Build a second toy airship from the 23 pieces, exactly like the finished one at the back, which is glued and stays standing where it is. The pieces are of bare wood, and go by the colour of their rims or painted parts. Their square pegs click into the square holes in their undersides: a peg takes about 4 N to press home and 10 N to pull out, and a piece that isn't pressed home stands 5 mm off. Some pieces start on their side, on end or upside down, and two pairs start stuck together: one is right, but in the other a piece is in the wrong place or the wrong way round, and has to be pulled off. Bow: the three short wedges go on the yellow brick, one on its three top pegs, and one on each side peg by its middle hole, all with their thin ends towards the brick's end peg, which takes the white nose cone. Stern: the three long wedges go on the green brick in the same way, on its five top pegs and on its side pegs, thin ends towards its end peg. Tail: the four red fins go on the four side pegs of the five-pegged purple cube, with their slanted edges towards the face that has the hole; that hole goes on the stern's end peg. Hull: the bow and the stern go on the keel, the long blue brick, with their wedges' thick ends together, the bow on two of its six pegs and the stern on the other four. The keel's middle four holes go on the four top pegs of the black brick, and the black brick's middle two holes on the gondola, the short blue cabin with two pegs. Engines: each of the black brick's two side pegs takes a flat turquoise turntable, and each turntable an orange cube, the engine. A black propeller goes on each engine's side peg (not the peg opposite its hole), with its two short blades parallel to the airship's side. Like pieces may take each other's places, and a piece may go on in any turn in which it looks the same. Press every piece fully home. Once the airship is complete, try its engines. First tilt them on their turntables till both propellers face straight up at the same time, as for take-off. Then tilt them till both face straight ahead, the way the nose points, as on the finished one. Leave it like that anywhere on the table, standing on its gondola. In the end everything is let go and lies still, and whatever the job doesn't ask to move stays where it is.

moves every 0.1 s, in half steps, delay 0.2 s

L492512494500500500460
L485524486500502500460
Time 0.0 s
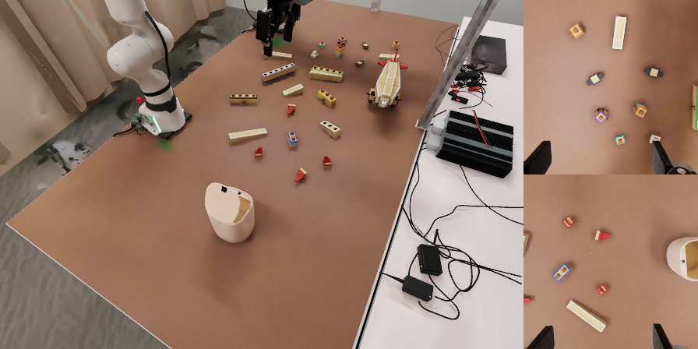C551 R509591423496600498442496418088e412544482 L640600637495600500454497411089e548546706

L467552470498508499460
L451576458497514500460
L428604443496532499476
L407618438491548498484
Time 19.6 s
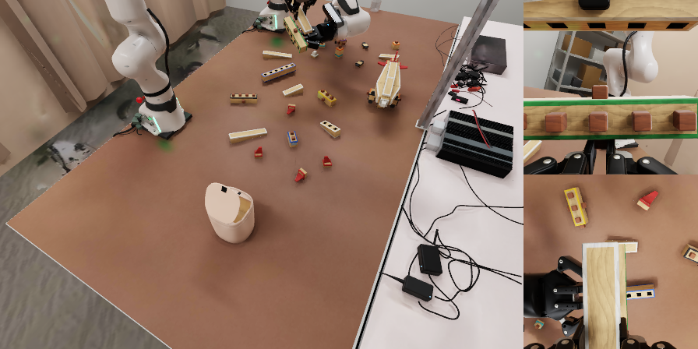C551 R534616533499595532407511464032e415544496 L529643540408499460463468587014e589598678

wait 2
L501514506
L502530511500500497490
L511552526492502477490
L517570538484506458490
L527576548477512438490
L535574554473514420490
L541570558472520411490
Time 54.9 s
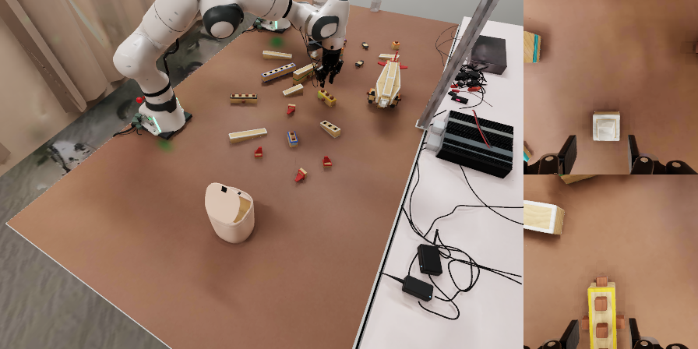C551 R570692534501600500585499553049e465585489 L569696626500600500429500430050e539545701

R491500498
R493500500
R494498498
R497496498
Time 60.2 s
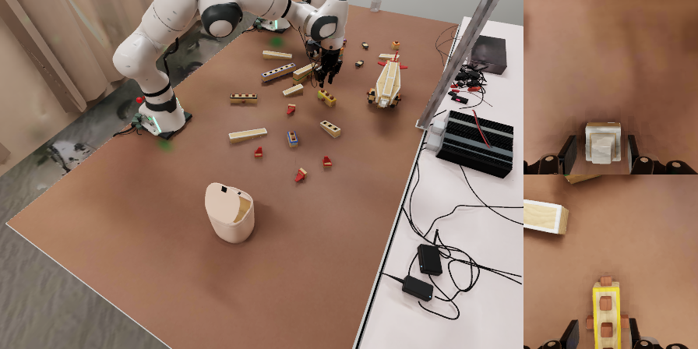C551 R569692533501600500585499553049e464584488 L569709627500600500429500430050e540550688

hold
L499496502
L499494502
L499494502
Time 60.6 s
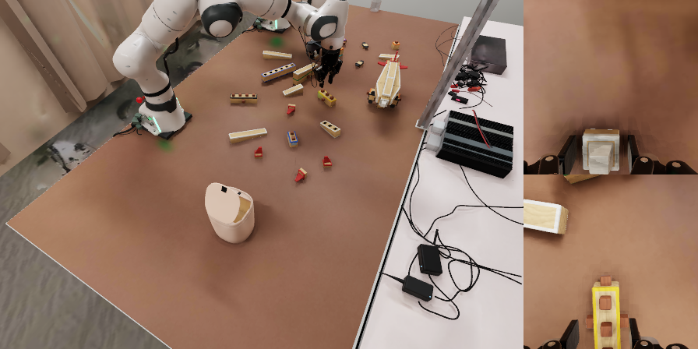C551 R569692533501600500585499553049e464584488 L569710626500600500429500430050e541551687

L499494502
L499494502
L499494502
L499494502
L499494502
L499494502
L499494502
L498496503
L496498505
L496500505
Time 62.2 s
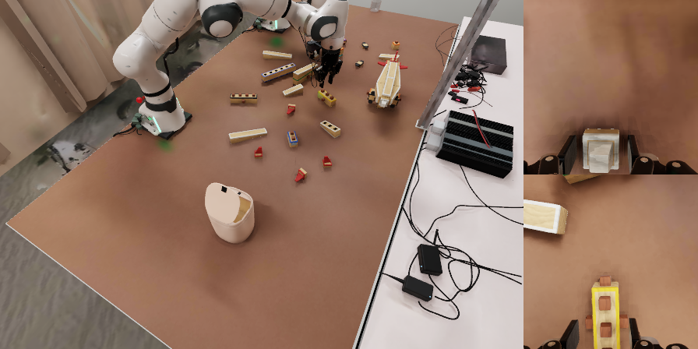C551 R569692533501600500585499553049e465584488 L569710626500600500429500429050e541550687

hold
hold
R499514502 L500500500500502500460
R499528502500502503500 L500500500500502500460
R500540500 L500500500500502500460
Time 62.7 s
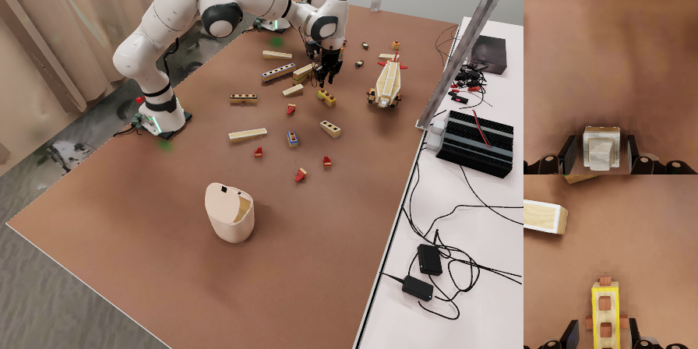C551 R569692533501600500585499553049e465584488 L569709626500600500429500429049e541550687

R503548500 L502500501500502500469
R506552502 L502500501500502500469
R509554502 L502500501500502500469
R509550502
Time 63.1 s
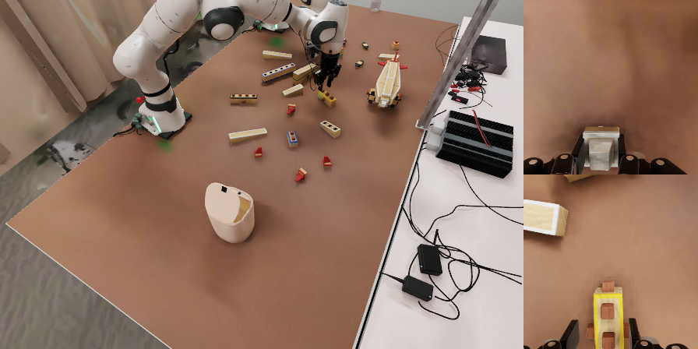C551 R568697533499600500585501552049e466586489 L569709626500600500429500430031e541550687

R510544500
R510534497
R511526496
R512516494496500495500
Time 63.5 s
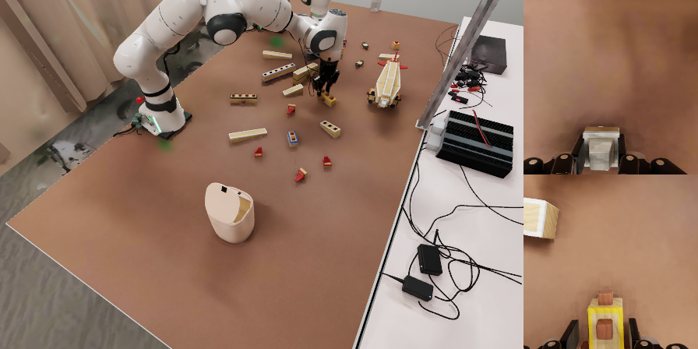C551 R567705534498600502585501552049e468590489 L569709626500600500429500430031e541550687

R512508494496500495500
R512502494496498495500
R509500494496498495500
R509500494496498495500
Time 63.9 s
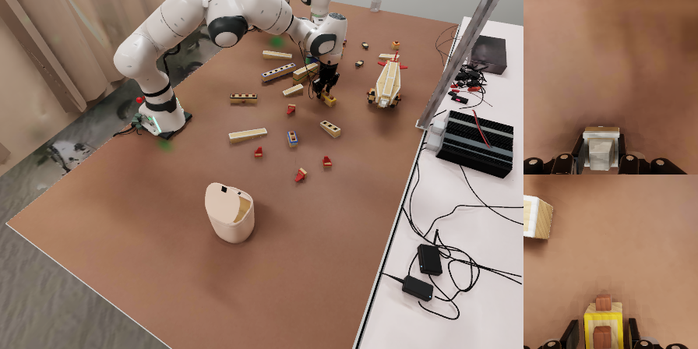C551 R568707534498600502586501552049e468592489 L569709626500600500428500430031e541550687

R509502494496498495500
R506502495
R502502497
hold
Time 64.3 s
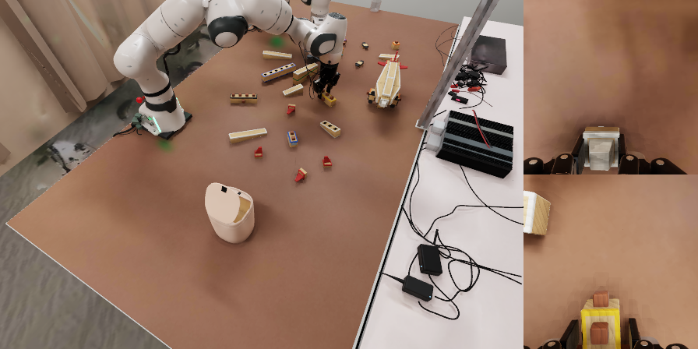C551 R569707533499600501585500552049e468592489 L569709627500600500428500430031e541550687

hold
hold
hold
R497500500500500500460 L500488500
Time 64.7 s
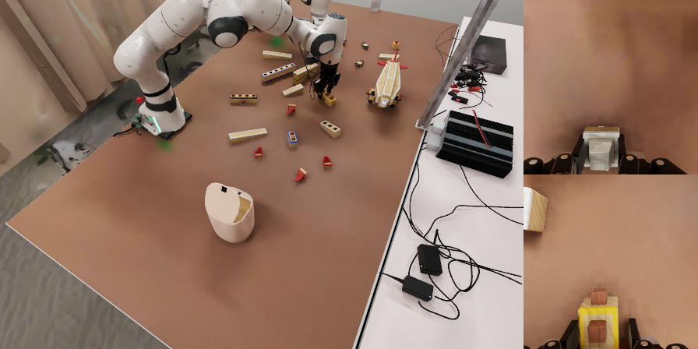C551 R569707533500600501585499552049e469592489 L569709627500600500428500430031e541550688

R497500500500500500460 L500474500
R497500500500500500460 L501438498497498500490
R497500500500500500467 L502406497
R497500500500500500468 L512368474483492510490
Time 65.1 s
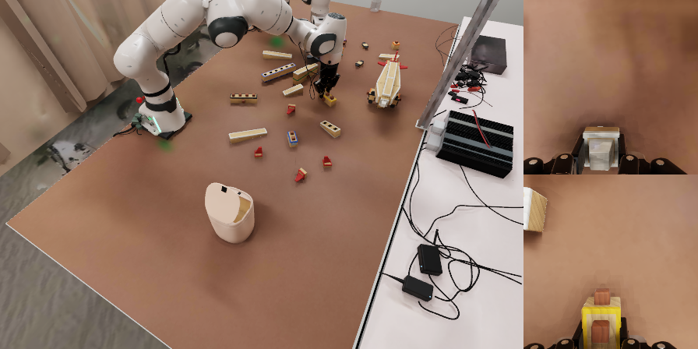C551 R569707533500600501585499552032e469592489 L569708626500600500428500430031e540549690

R497500500500500500468 L520342453468486519490
R497484500 L531332426454480528490
R497468500 L538336406446478535490
R496428505504506498490 L545348384443476540490
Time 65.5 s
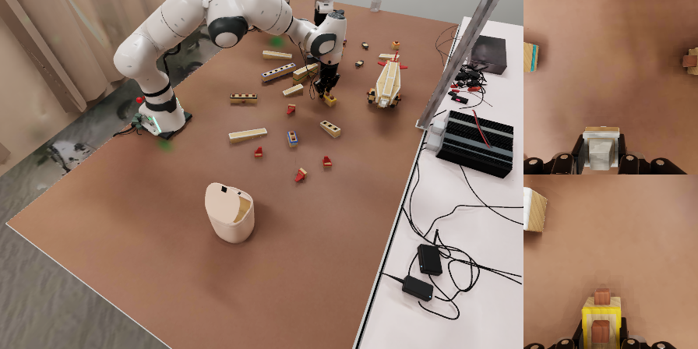C551 R569707533500600501585499552032e468592489 L571690622495600492431490428031e535544702

R496390509505510496490 L551360366443476542490
R492380527523532492490 L554378345444476545490
R483388540538554489490 L554394328443476550490
R478412553553568490490 L539448332454482541490
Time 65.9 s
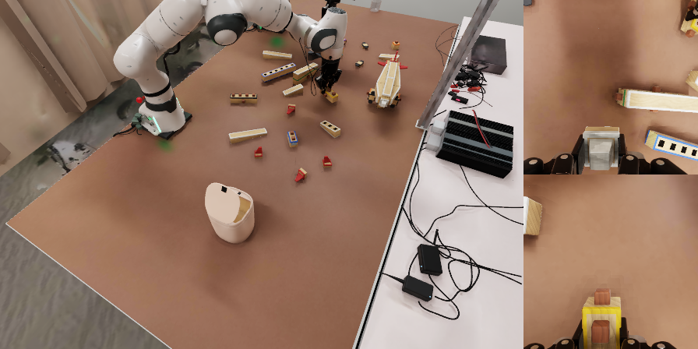C551 R572700535504600502587495549032e467589489 L576665609479590462445457428031e531542712

R473436560559572492490 L527504338469486532490
R472450567564572498490 L516546369486492519490
R476454575566572502490 L506564395493494512490
R482452577568570509490 L501556418497496508490
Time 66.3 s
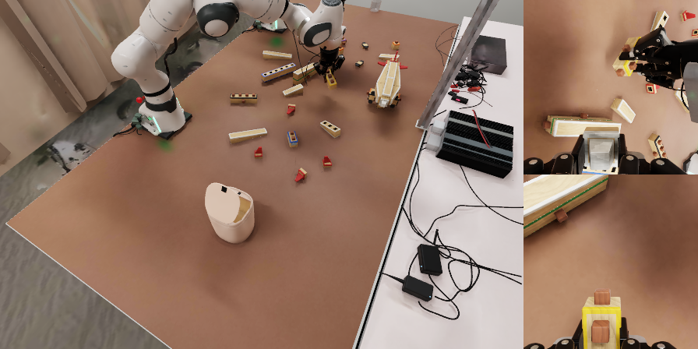C551 R573688545516595525597480514032e462581484 L579653590467573440461432438031e535543707

R490448577572568511490 L502542437498496503490
R499444574568560513490 L507528450496494502490
R507444570566554515490 L511518458497494500490
R514450558549538512490 L514516465497494500490
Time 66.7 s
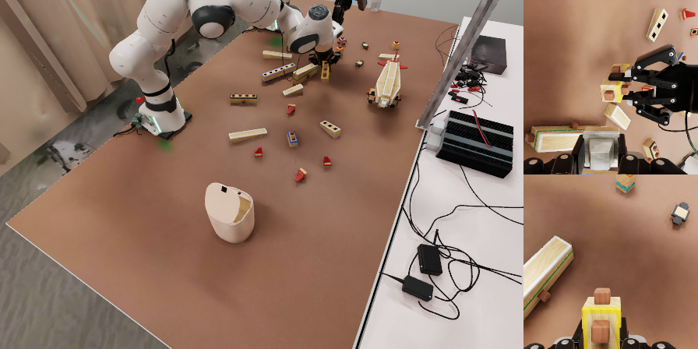C551 R571682558528583548595484472032e460579478 L578659582464572440464430438031e539546698

R520452547534524508490 L512518467497494500490
R520460530521512506490 L512518467497494500490
R519462522512506504490 L512520467497494500490
R520468510510504503490 L512520471498494499490
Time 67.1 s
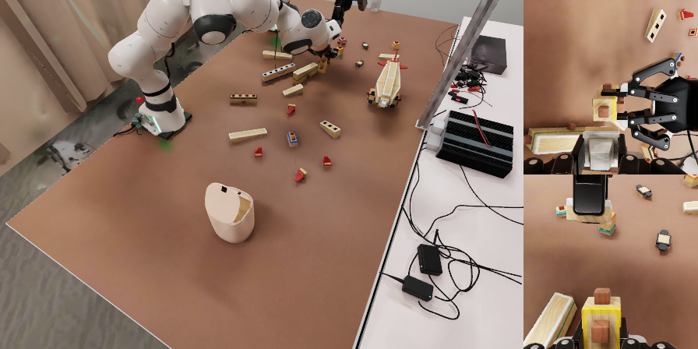C551 R572677567535573559588496453032e461581475 L578659581464571440464430439031e540546697

R519476504508504503490 L510518480
R516482502508504503490 L508512489
R513484502506502502490 L507504498
R513484502506502502490 L506496502
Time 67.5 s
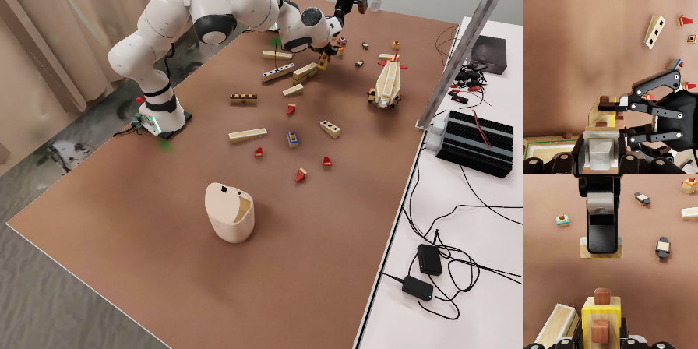C551 R573675569535572560588497452032e461581475 L578661577465571438465429439031e541547694

R513484502506502502490 L502494504
R513486502 L496494505
R509490502 L494494505
R503496502 L494494505
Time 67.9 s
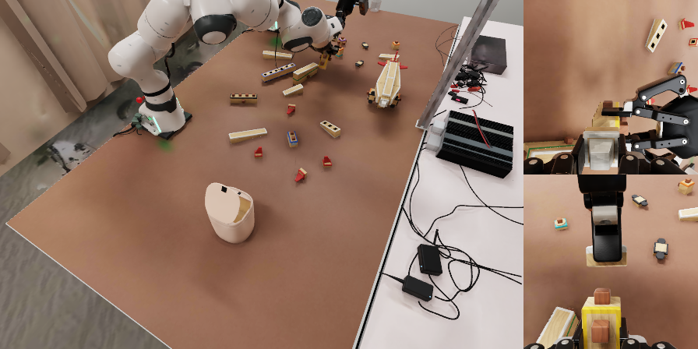C551 R574673569536571561587499450032e461581476 L580662577466571438465429438031e541548693

L494494505
R499504502 L496494505
R499504502 L496494505
L496496505
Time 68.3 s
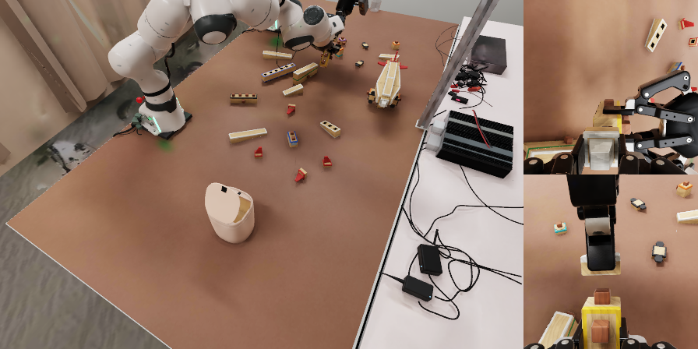C551 R574672569535571561587500450032e461581476 L580662577466571438465429438031e541548693

L495496506
L495500506
L495500506
L495502506
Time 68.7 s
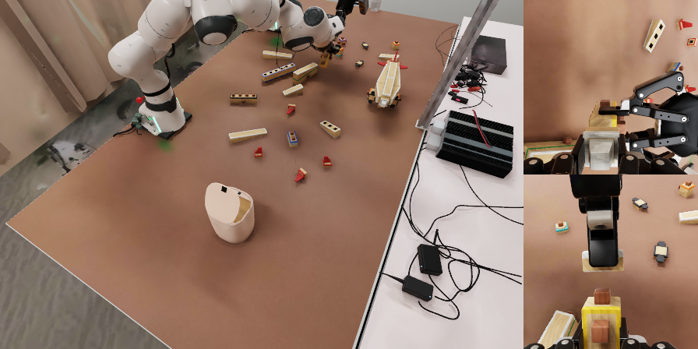C551 R574673569535570562587499451032e461581475 L580661576466571438465429439031e541548693

L496502505
hold
hold
hold
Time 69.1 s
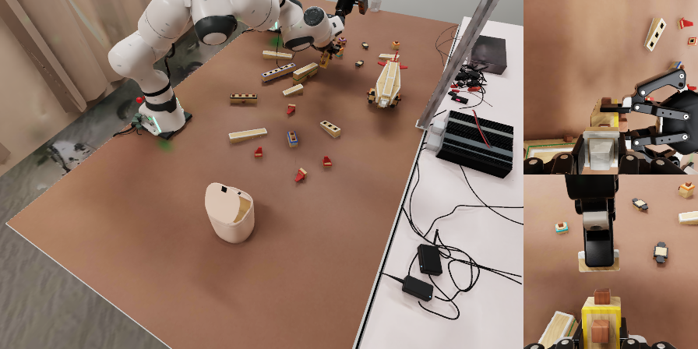C551 R574673569535570562587499451032e461582475 L579662577466571438465429439031e541548694

hold
L501502496502502501490
L499504492505504504490
L498508489505504504490
L500510487
L504514485
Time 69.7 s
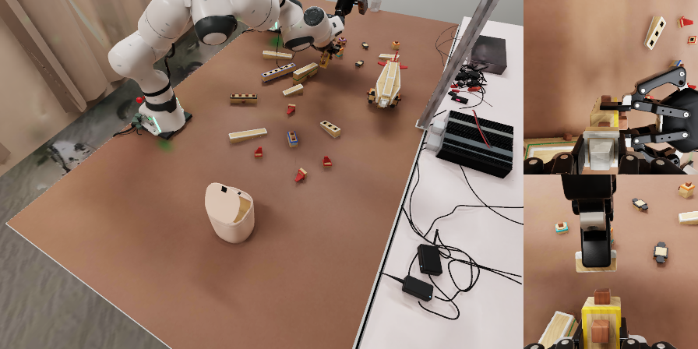C551 R574673569535570562587499451032e461582475 L578662577465570438465429439031e541548694

L503516482
L503516482
L504518481
L504520481
L506520482
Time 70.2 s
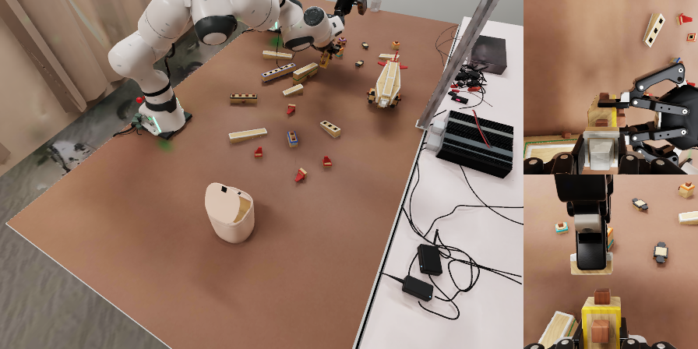C551 R574673569535570562587499451032e461582475 L577662577464570438465429439031e541548694

L507520480
L507518480
L508518479
L507518478
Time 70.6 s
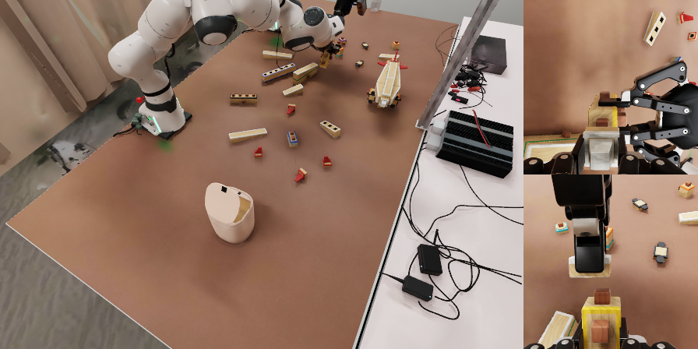C551 R574673569535570562587499451032e461582475 L577662577464570439465429439031e541548693

L507518478
L507518478
L508518476
L510518477
L508516479
L508514483
L504508491
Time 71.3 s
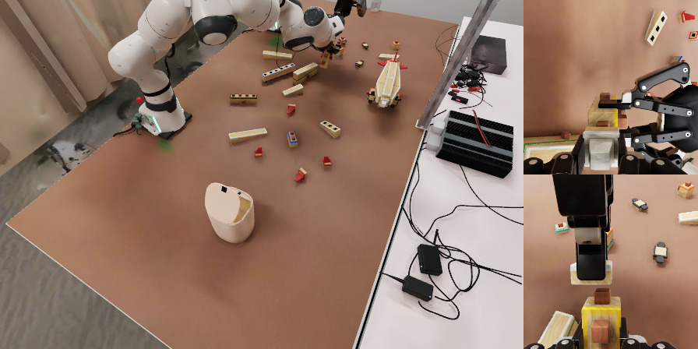C551 R574673569535570562587499451032e461582475 L577663576464571439465429438031e541548692

L502504497
hold
L499500504
L498500503
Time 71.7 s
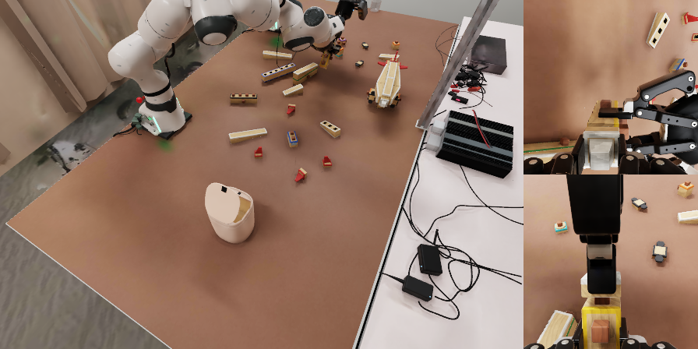C551 R574673569535570562587499451032e461582475 L578665573463571440466430438031e543550689

L499502502
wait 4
L494510495
L488518489504502498490
L485526484503502500490
L482530481500502503490
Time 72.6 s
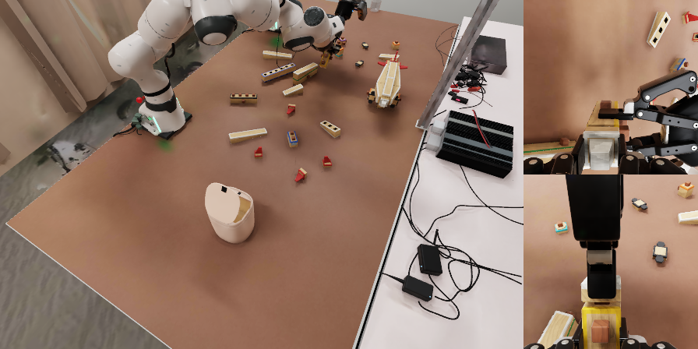C551 R574673569535570562587499451032e461582475 L577666573464571440465430438031e543550688

R503494502 L478534479
R505492504 L477536478496500505490
R505486506 L474540475496500505490
R507482510 L469546474495500506490
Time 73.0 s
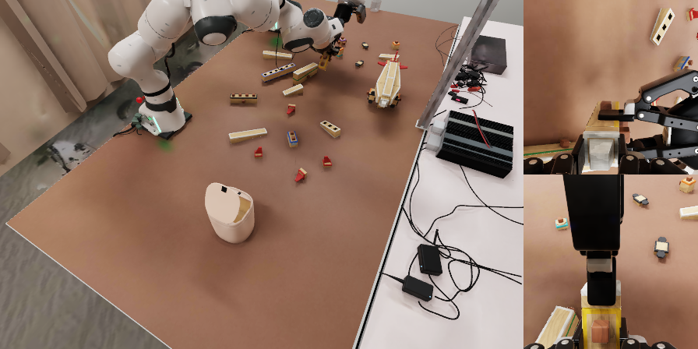C551 R573675568534571561587500451032e461582475 L576669571463572441465430437031e543551686

R509478512 L470540477496502505490
R511474516 L473536480
R514468518 L475530484
R514466521504500495490 L475528484
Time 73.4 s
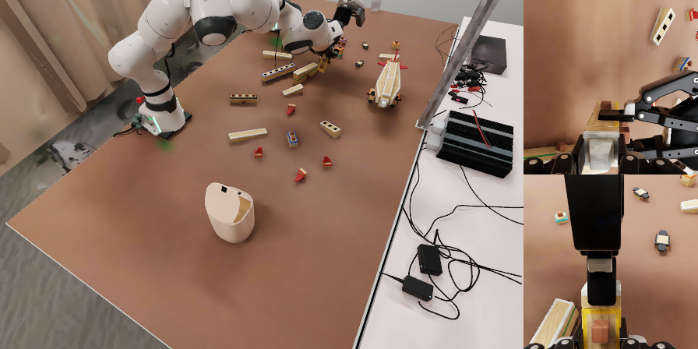C551 R573677567534572561587500451032e461582475 L575671570462571440467429437031e544552685

R514466521504500495490 L487508498498502499490
R513466522504500495490 L497490508500502497490
R513466522504500495490 L510472517502502494490
R513468522504500495490 L520456527503502492490
R512472521 L522454531503500492490
R506484519 L520458533504500495490
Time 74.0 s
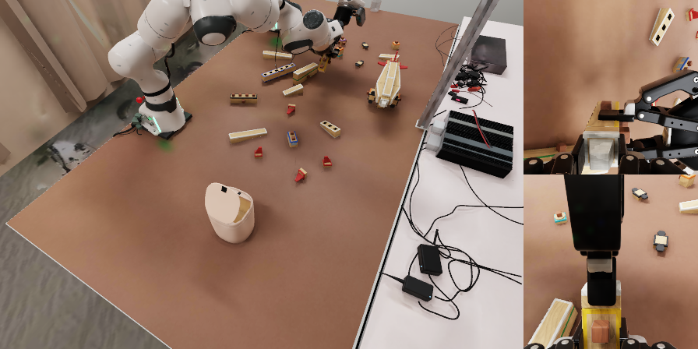C551 R573675567535572561587499451032e461581475 L576670570463571441465430437031e544552685

R496500515 L513472530
R490510510 L505484526
R488518509 L500500517
R488518506 L493512510499498502490
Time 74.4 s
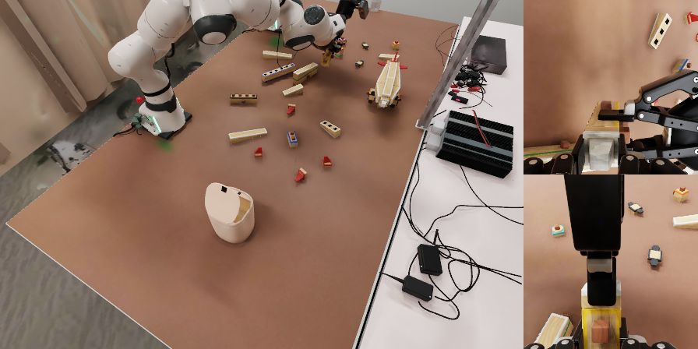C551 R576670568537570562587498451032e461581475 L578664571465573442463432437031e543550688

R489518504 L493510510
R490514503 L495508506
R496510499 L499502504
R497506498
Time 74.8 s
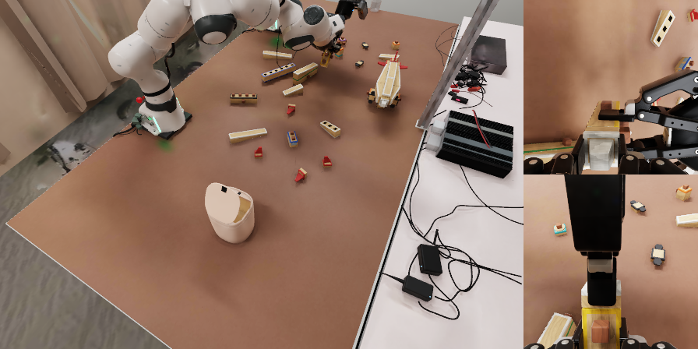C551 R575672569536570562587498451032e461581476 L577666572464574443463433436031e543550688

R498506496
R498504496
R500504497
R501504496 L504498501
R501504496 L504496501
